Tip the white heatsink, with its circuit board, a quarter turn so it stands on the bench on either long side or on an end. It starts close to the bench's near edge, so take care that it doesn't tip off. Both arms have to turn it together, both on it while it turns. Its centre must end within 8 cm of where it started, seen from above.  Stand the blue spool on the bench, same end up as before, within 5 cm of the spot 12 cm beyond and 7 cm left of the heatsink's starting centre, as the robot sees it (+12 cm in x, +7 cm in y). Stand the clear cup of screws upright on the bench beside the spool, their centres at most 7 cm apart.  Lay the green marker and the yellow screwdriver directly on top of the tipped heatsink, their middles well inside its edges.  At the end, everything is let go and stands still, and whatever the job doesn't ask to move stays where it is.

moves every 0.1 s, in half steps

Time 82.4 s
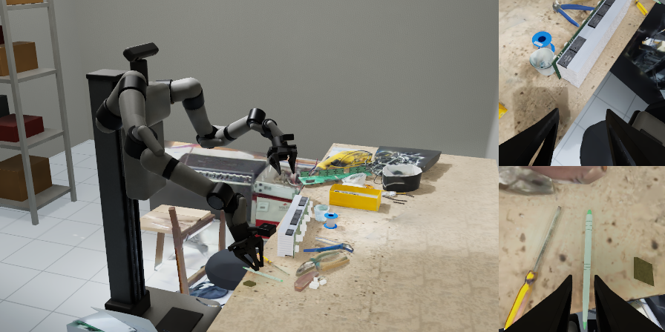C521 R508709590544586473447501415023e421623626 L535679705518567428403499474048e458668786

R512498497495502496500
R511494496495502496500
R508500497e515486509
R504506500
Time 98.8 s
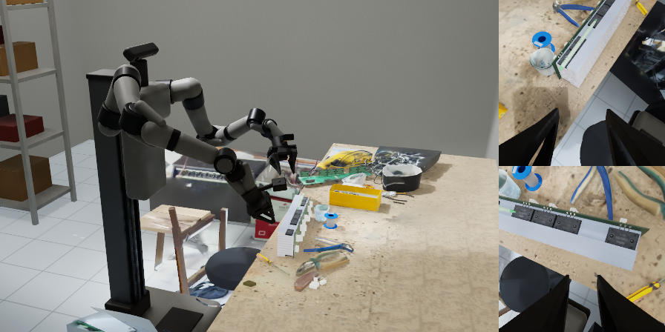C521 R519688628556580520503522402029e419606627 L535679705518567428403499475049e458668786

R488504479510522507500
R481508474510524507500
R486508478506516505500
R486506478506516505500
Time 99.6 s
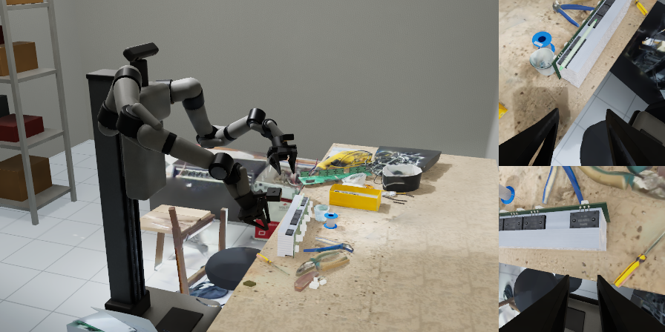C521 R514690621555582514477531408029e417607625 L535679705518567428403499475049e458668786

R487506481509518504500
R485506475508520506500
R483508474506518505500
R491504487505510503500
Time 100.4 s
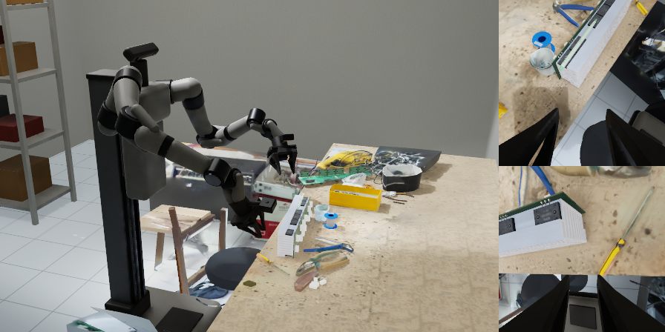C521 R510693615552584511462535415029e416608625 L535679705518567428403499475049e458668786

R496502489502506501500
R508494497504506497500
R504496497503506499500
R500500491503506499500
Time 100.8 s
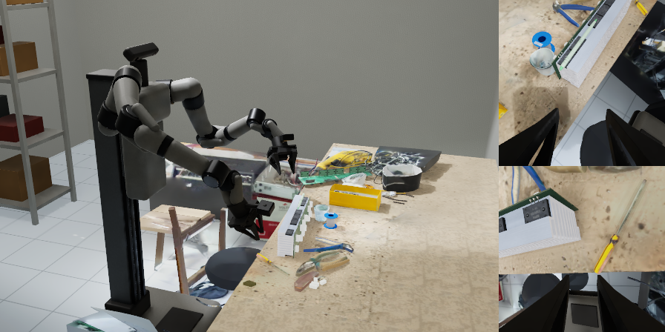C521 R508694613551585511458536416029e416607625 L535679705518567428403499475049e458668786

R499502488503506499500
R500500491
R499502493
R499502493
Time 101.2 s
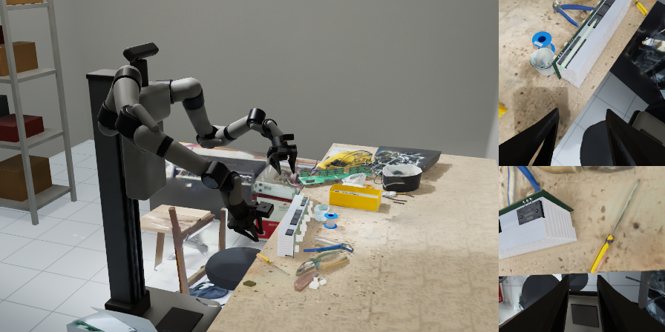C521 R508695612551585510457536417029e416608625 L535679705518567428403499475049e458668786

R500504491503504499500e505494504
R499504493e506494505
R500502496
R505496498
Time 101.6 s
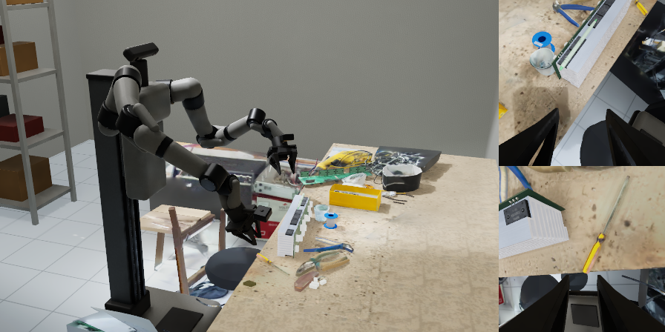C521 R507697610551586510455536418029e417607626 L535679705518567428403499475049e458668786

R505498498
R504500497
hold
R504498502
R504496500
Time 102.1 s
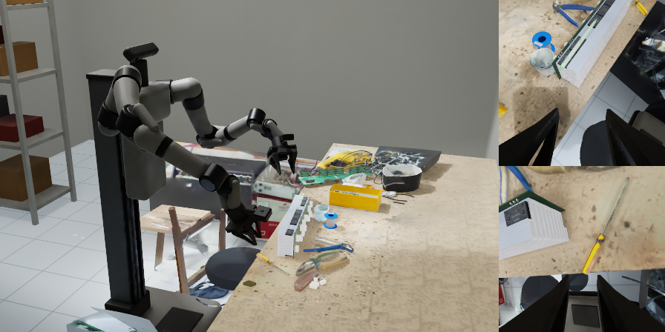C521 R507697610551585510455537419029e417607626 L535679705518567428403499475049e458668786

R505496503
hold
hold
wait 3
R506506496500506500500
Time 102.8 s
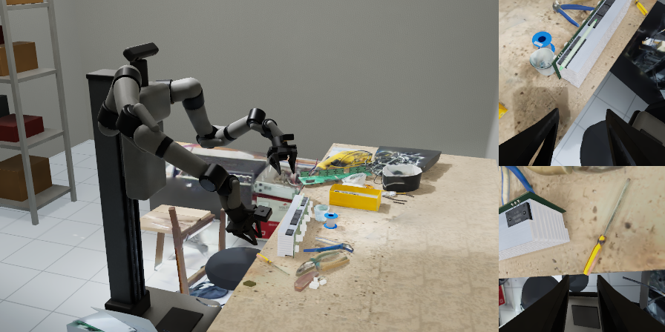C521 R507696610552585510455537419029e417608626 L535679705518567428403499475049e458668786

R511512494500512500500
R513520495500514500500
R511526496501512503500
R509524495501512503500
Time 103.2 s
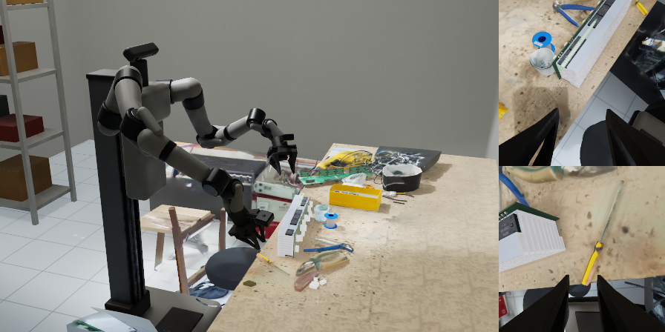C521 R510700608552585506448537423029e419610627 L535679705518567428403499475049e458668786

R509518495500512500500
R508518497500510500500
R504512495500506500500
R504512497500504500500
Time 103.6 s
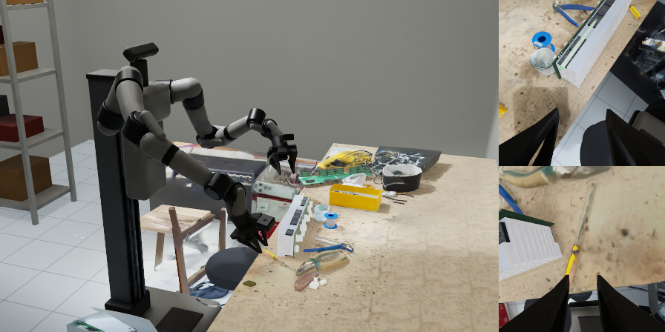C521 R511703608553585503445537425029e421613627 L535679705518567428403499475049e458668786

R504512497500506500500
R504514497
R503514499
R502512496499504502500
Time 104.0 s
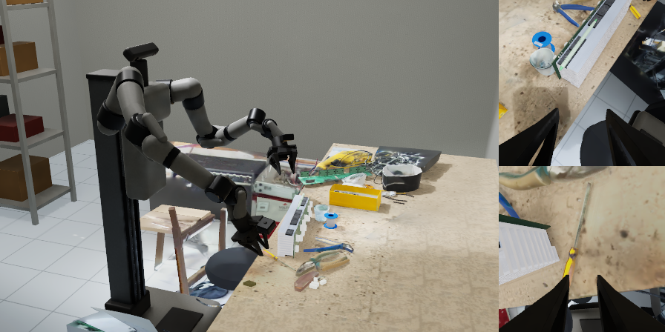C521 R512705608553585502443537427029e422614628 L535679705518567428403499475049e458668786

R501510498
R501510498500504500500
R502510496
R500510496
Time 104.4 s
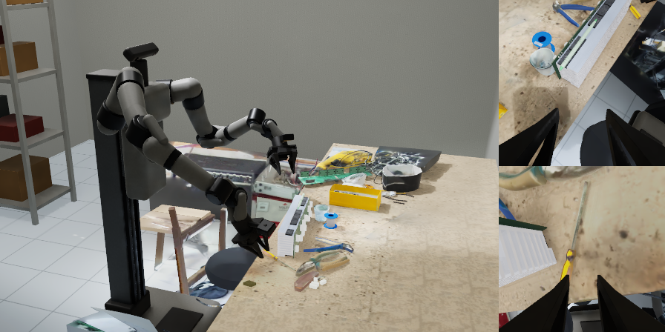C521 R512707608553585501442537427029e423616628 L535679705518567428403499475049e458668786

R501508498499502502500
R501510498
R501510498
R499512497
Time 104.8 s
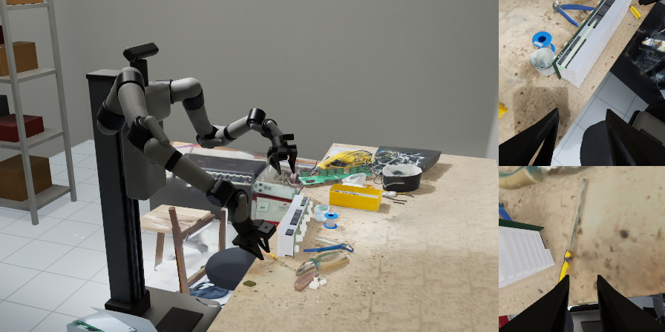C521 R512708608553585501441537428029e424617629 L535679705518567428403499475049e458668786

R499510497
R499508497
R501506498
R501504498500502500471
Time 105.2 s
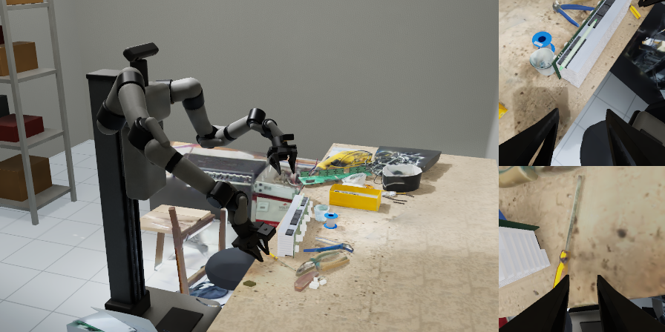C521 R512710607552585500441537428022e424618629 L535679705518567428403499475049e458668786

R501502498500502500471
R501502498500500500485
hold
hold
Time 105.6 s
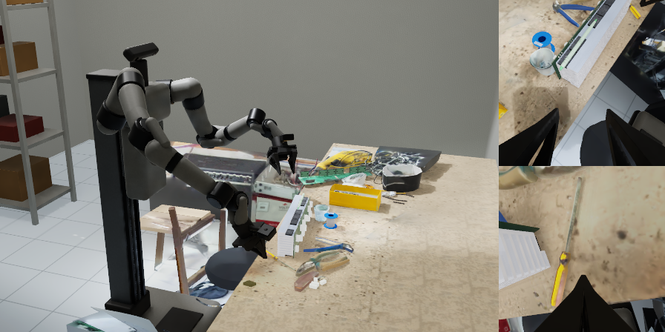C521 R513710607553585500441537428000e424618629 L535679705518567428403499475049e458668786

hold
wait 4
R500494500500500500533
R500488500500500500533
R499478502500500500525
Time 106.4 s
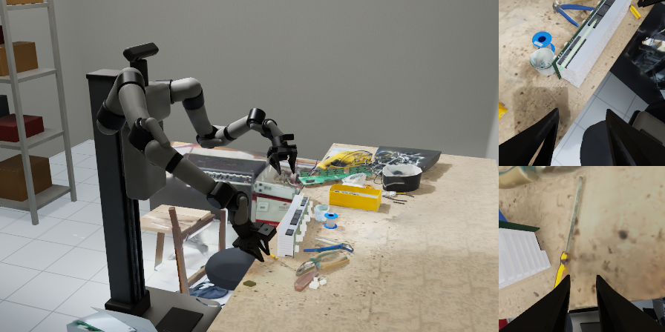C521 R513709608553585500441537428030e424618629 L535679705518567428403499475049e458668786

R501468507500500500506
R500470509
R496484514
R496492518
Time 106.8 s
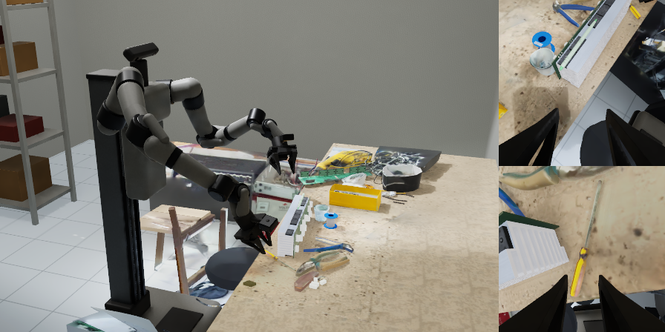C521 R514705611553585501442538428032e423615628 L535679705518567428403499475049e458668786

R497494507500500500500
R497496505
R499498506
R500500513
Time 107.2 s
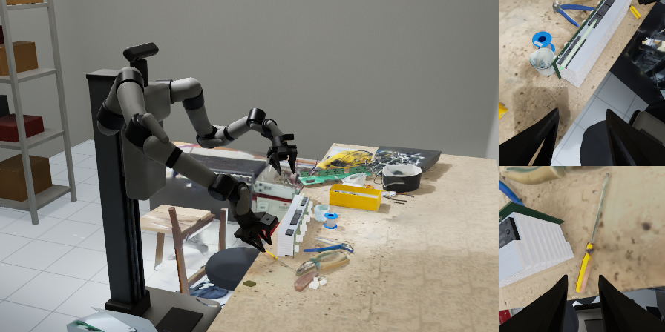C521 R514704614554584502442538428032e422615628 L535679705518567428403499475049e458668786

R499500513499500502500
R498500510
R500502504
R501506503
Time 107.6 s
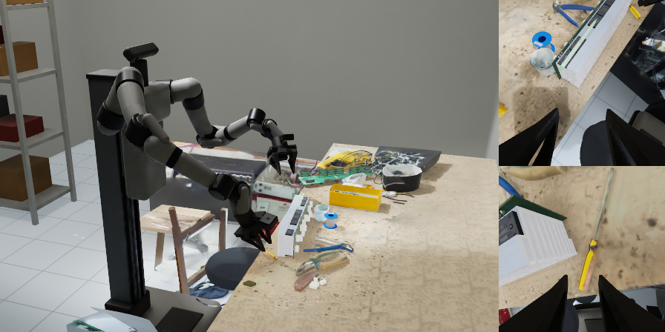C521 R514705615553585502443538427032e422615628 L535679705518567428403499475049e458668786

R501510503
R501508503
R498510499
R499510497
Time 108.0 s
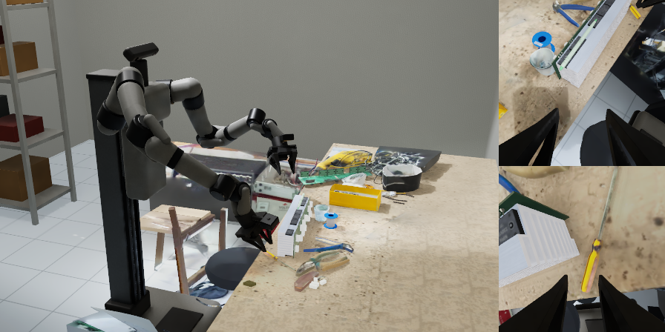C521 R515706616553585502442538427032e423616628 L535679705518567428403499475049e458668786

R499512497
R499512497
R499508497
R501508498
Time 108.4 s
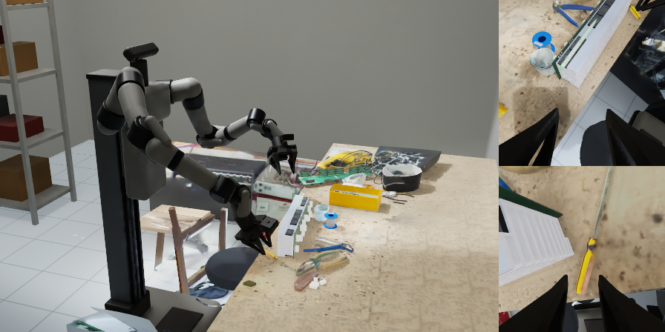C521 R514708615552585501442537428032e424617629 L535679705518567428403499475049e458668786

R501508498
R502510501
R502506501
R503504499
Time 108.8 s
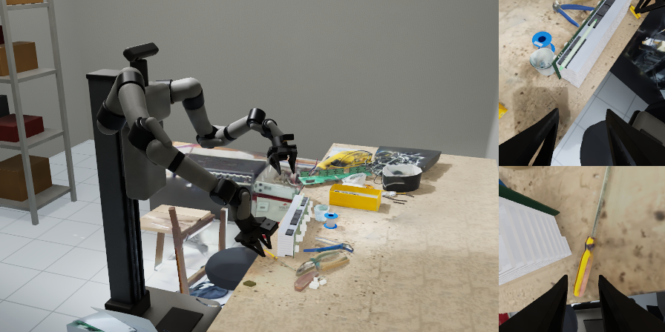C521 R514710616552585501442537427032e424618629 L535679705518567428403499475049e458668786

R504502497
R502502496498500499467
R501500498500500500467
R502500501501500498482
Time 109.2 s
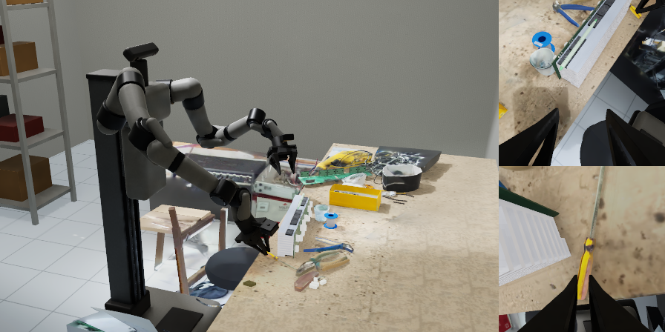C521 R514710615552585501442537427012e424618629 L535679705518567428403499475049e458668786

R500500500500500500489
R500500500500500500489
R498500499500500500489
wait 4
R500492500
R500484500
R500466500
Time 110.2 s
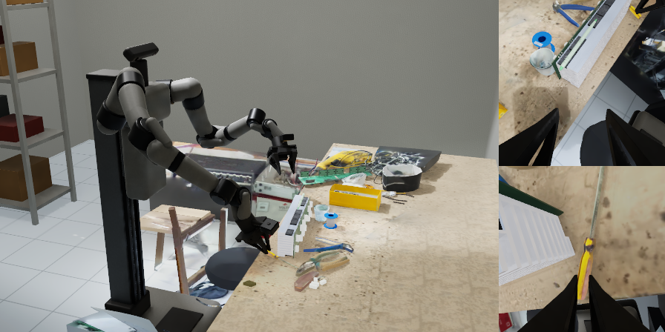C521 R515709616553585502443538427012e424617629 L535679705518567428403499475049e458668786

R500448496
R499436493
R497436496
R496436498496494500490
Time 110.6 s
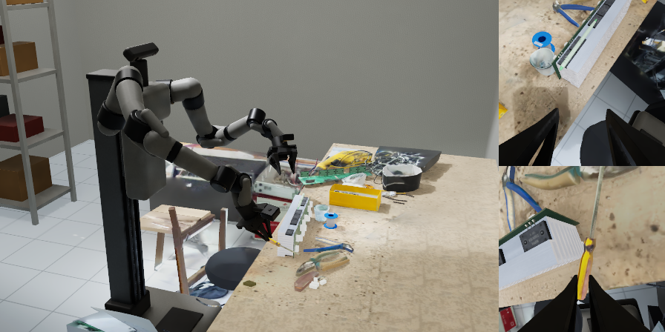C521 R516697616554584501443538427012e421611628 L535679705518567428403499475049e458668786

R498436499493488501490
R498446499488480501490
R500456496483472499490
R499466502483466499490
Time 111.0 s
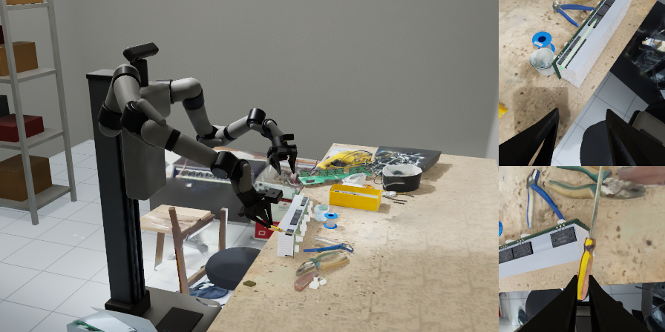C521 R516687616555584502456531416012e420604628 L535679705518567428403499475049e458668786

R499472502481466498490
R504470502481466498490
R503472504483466499490e501466512
R503470504481466498490e501468512
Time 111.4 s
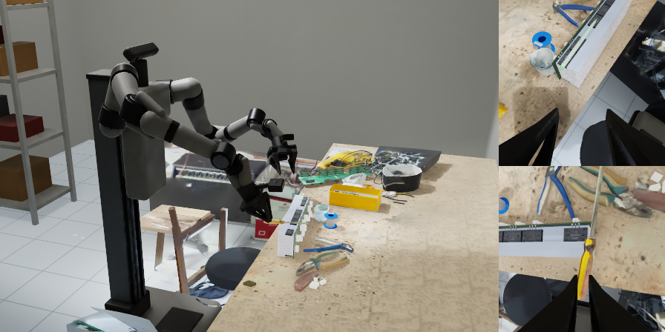C521 R516682616555584505478520404012e419599629 L535679705518567428403499475049e458668786

R508466502479468497490
R513466506482466496490
R509470509481466498490
R506478510480466500490
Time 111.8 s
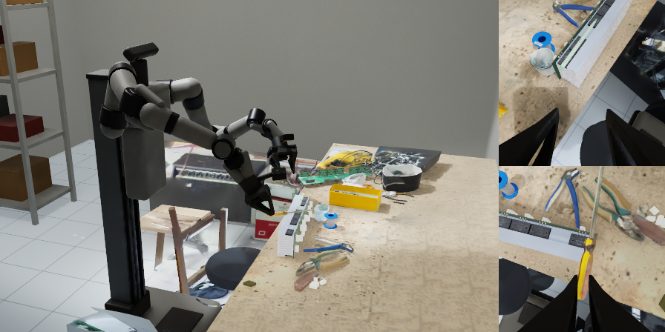C521 R518676616556583506502506400012e419595630 L535679705518567428403499475049e458668786

R510476511483466499490
R513472510483466499490
R516472508482466496490
R519472511480464495490
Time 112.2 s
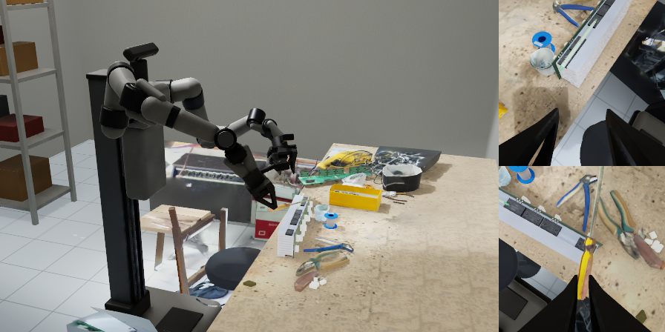C521 R520672618554583509526493404012e419592632 L535679705518567428403499475049e458668786

R517476510479466497490
R520478509482466496490
R524480511482466496490e505500503
R522490510481466498490
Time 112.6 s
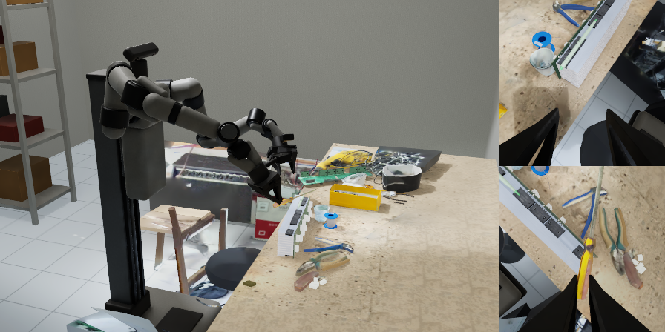C521 R524668619554584510549479415011e420590633 L535679705518567428403499475049e458668786

R523498513482466496490
R522510515484466497490
R515520509483468499490
R510528507481468498490
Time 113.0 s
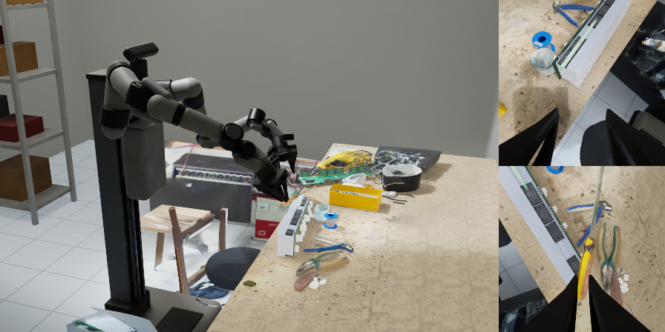C521 R528669621554584512566467433011e423592634 L535679705518567428403499475049e458668786

R507528508483466499490
R504520506491480500490
R503516504489482499490
R503520504487476499490
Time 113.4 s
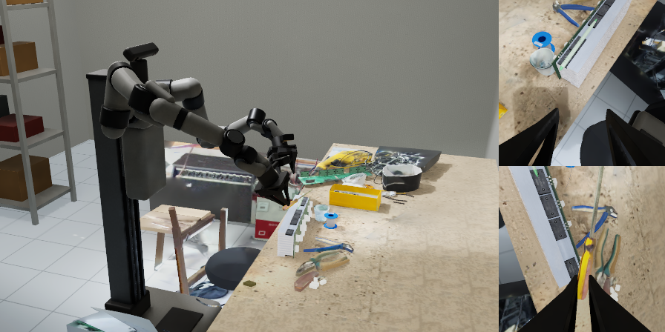C521 R530673622552584514576461448011e425594634 L535679705518567428403499475049e458668786

R502520505489478499490
R499522502491484500490
R501518503491484500490
R501518503491484500490
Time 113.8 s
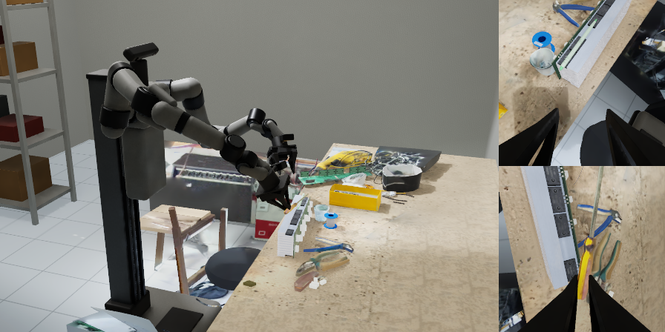C521 R530675622552585514581457460011e426596635 L535679705518567428403499475049e458668786

R500518504491484500490
R498514504494488499490
R499512502496492500490
R500512500496492500490
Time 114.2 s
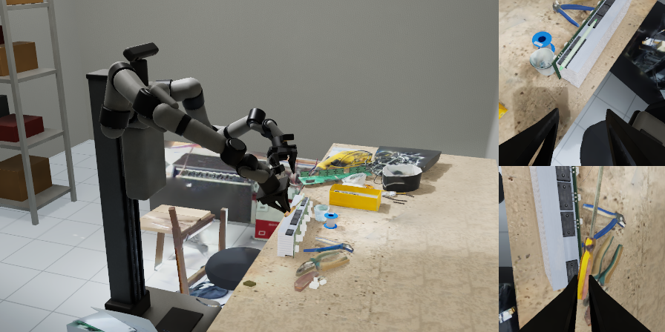C521 R530678622550585514584455470011e428597635 L535679705518567428403499475049e458668786

R500512500496492500490
R501512503496492500490
R501512503496492500490
R501512503496490498490e500512496
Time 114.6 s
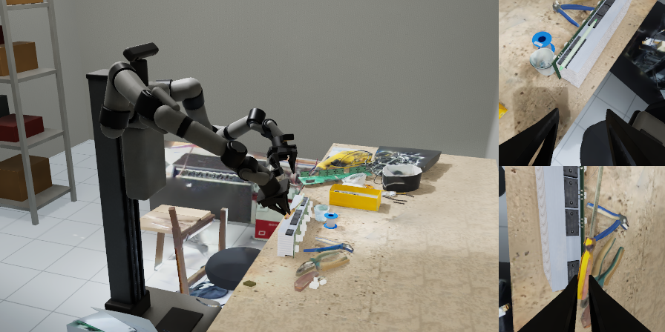C521 R530681622549586514586455476011e429598635 L535679705518567428403499475049e458668786

R501512503496490498490e500512496
R500508500496494498490
R501506498496496498490
R503506499496494498490
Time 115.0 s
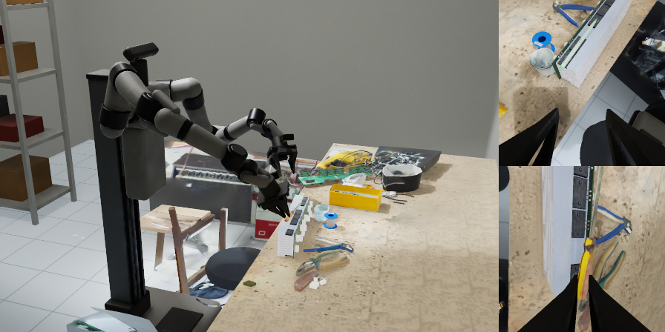C521 R530683622549586515587454482011e429600635 L535679705518567428403499475049e458668786

R501510498496494498490
R504508502496494498490
R505502504
R505498504
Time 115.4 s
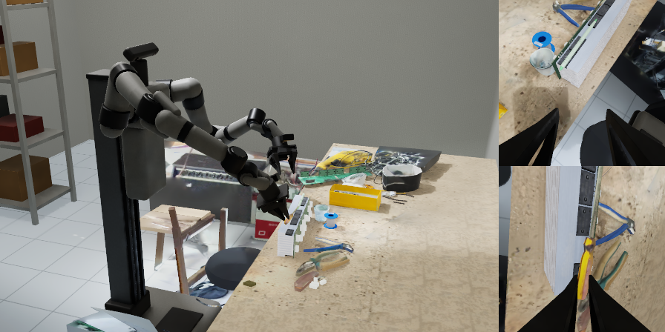C521 R529684622548587515587454485011e430601635 L535679705518567428403499475049e458668786

R504496502
R502496501
R503496499
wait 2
R502504501
R502508501
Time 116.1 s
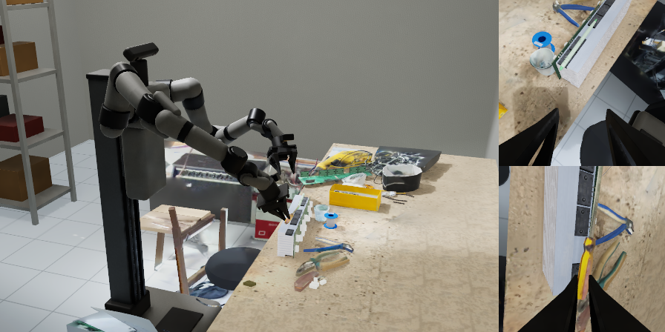C521 R530684622549586514587453485011e430601635 L535679705518567428403499475049e458668786

R502506501
R501508503
R502508501
R503510499
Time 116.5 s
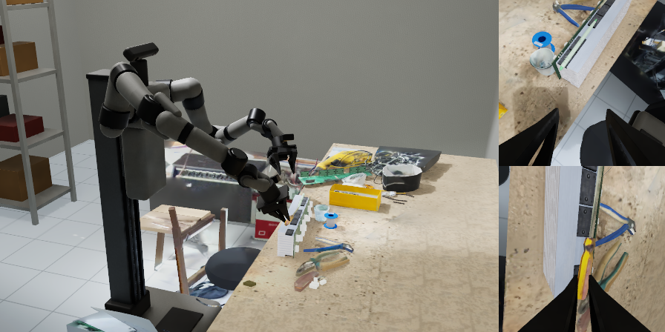C521 R530686622549586514587453485011e430602635 L535679705518567428403499475049e458668786

R503510499
R502506501
R504506502
R504508502
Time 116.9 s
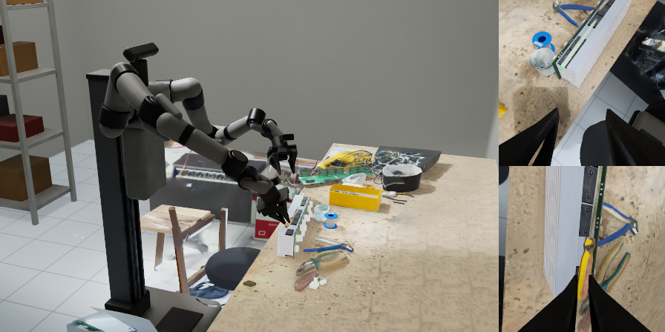C521 R530687622549586514587453485011e431603636 L535679705518567428403499475049e458668786

R504510502
R502508501
R502504501
R502502501
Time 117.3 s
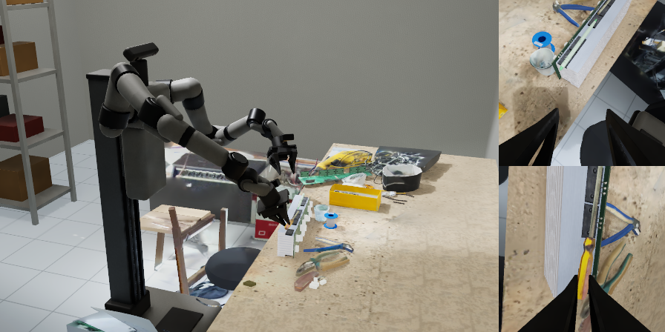C521 R530689622549586514587453485011e431604636 L535679705518567428403499475049e458668786

hold
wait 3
R502500501500500500514
R502500501500500500514
R500500500500500500512
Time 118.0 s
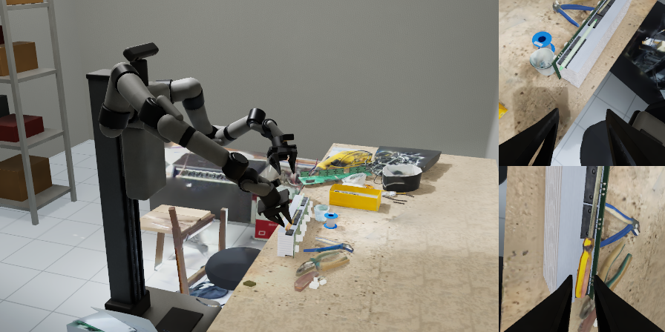C521 R530689622549586514587453485023e431604636 L535679705518567428403499475049e458668786

hold
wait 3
R498498499
R496492498
R491476496
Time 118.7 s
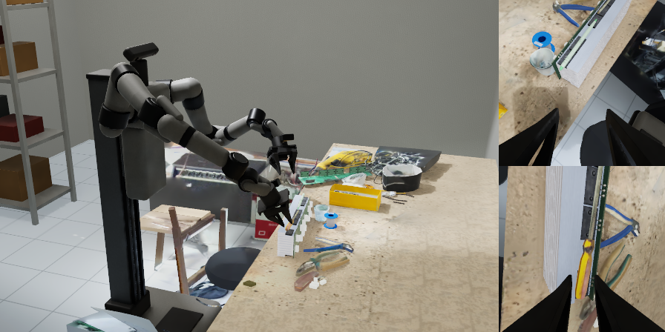C521 R530689623549586515587453485024e431604636 L535679705518567428403499475049e458668786

R486464496
R466442482
R447434477
R429434467499504502526
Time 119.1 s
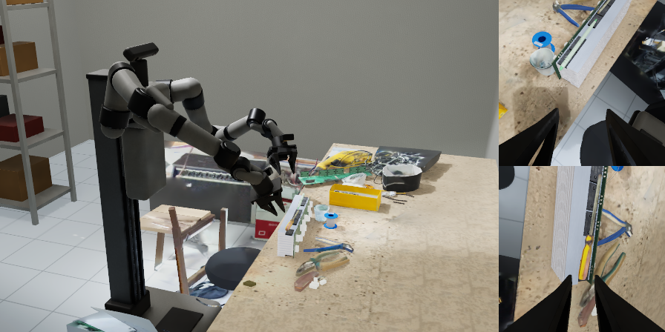C521 R523678623549586517587453487030e423595633 L535679705518567428403499475049e458668786

R420438463499506502526
R445464472499504502514
R475482484
R490494498
